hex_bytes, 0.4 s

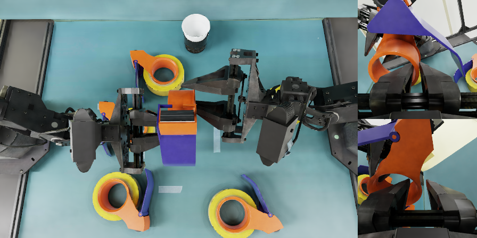R 6 393 157, -98 13 16, 1 -74 67, 26. L -21 434 105, 100 0 -1, -1 37 -93, 6. Camera 679, -4 96 28, 100 4 0

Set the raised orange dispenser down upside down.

8008086848008008009347B484576278571C7FDFFF
